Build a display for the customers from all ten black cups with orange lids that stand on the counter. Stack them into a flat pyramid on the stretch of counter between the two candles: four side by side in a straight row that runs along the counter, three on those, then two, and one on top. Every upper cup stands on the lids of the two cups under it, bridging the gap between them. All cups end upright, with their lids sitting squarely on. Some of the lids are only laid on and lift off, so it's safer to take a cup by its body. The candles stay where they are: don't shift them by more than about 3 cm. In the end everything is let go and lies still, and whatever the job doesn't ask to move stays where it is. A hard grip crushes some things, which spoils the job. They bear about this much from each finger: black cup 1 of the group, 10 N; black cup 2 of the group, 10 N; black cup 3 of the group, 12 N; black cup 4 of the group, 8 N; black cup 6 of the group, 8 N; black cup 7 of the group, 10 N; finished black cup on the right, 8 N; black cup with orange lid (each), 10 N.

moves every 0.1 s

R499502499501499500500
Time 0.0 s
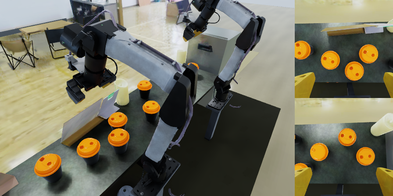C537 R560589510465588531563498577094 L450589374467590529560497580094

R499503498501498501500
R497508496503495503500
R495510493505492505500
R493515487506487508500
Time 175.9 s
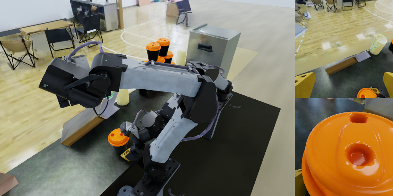C537 R473658368412545486482496598093 L446580367456546577586496551093

R490503508
R492501508
R494501508
R494500508
R494501508
R494501508
R494501508
R494501508
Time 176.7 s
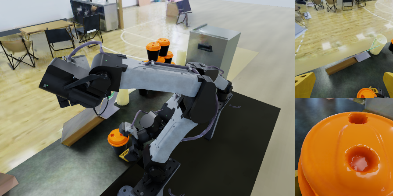C537 R472658368412545486483496598093 L446580367456546577586496551093

R495501509
R495501508
R497501505
R499501502
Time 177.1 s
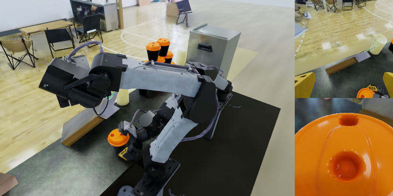C537 R470659370412546488484496599093 L446580367456546577586496551093

hold
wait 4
R499499500500500500482
R499500499500500500482
R499499499500500500484
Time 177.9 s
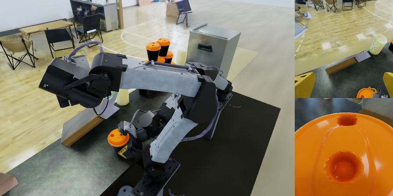C537 R470659370412546488485496599074 L446580367456546577586496551093

R499500500500500500493
hold
hold
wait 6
R500500499500500500505
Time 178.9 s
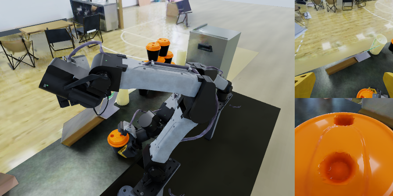C537 R470659370412546488485496599070 L446580367456546577586496551093

R500500499500500500505
hold
hold
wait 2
R501500500500500500493
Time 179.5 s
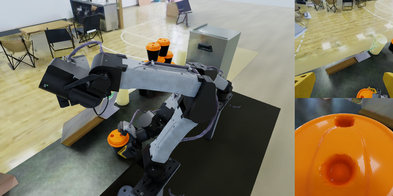C537 R470659370412546488485496599074 L446580367456546577586496551093

R501500500500500500493
hold
hold
hold
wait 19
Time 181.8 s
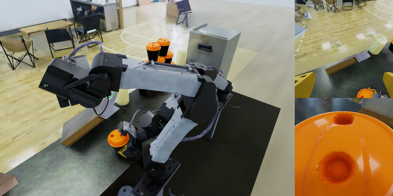C537 R470659370412546488485496599067 L446580367456546577586496551093

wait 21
R500499500500500500495
R500499500500500500495
hold
hold
hold
hold
hold
hold
hold
hold
R500495500
R500491500500500501500
R499478500499501503500
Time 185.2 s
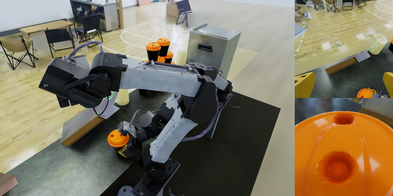C537 R470659370412546489485496599064 L446580367456546577586496551093

R499466501499501503500
R499448510499501504500
R499434517498501504500
R501431531498501504500
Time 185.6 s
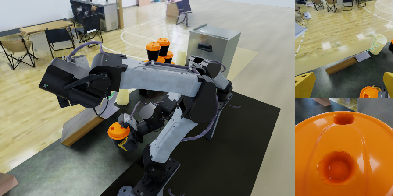C537 R471647373411545489486496599064 L446580367456546577586496551093

R502435544499501503500
R506446553500501501500
R509453553500500500500
R514457551500500500500
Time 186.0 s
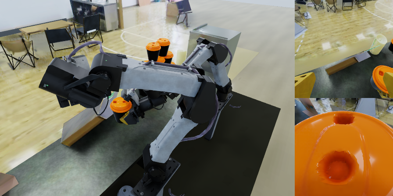C537 R473629392410544494492497600064 L446580367456546577586496551093

R516457549500500500500
R518458549500501500500
R519458550500502501500
R521460551500503501500
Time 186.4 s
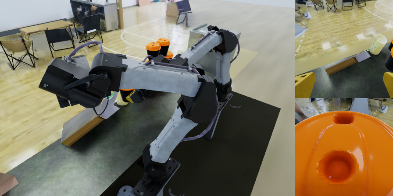C537 R479615410410544499498497600064 L446580367456546577586496551093

R522462551500504500500
R523464551500504500500
R523464551500504500500
R524465551500504500500
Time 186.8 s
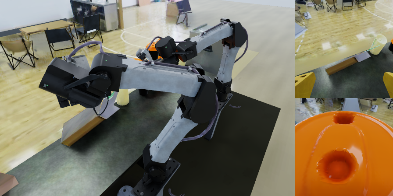C537 R487602430411544507507497600064 L446580367456546577586496551093

R524466550500504500500
R524468550500505500500
R524470550500505500500
R525471550500505500500
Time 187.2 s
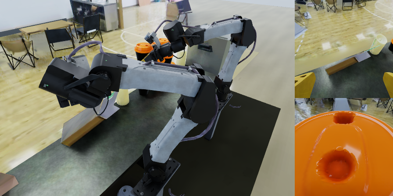C537 R496592449412545517517497598064 L446580367456546577586496551093

R525469550500505501500
R524466550500505502500
R523464550500504502500
R523462551500504503500
